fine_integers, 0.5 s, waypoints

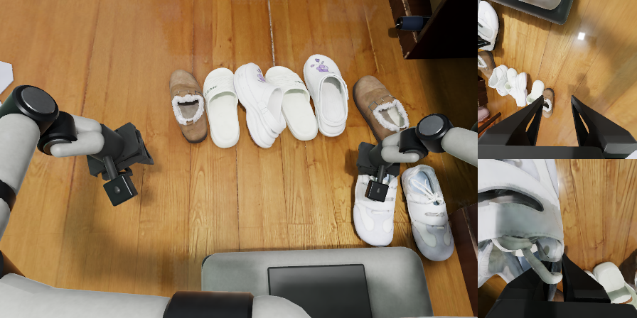R 398 -187 79, -1 11 -99, 30 95 10, 15. L 357 348 294, 0 -33 -94, -32 89 -31, 48. Camera 75 167 977, 39 -3 -92, -5 -100 1
39767,-18750,7933,-4763,-30719,-1660,1451,35724,34752,29446,4931,-30001,5086,4753

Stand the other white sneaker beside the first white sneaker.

37484,-20463,6386,-851,-30792,-2129,0,35740,34722,29448,4943,-30011,5078,4833
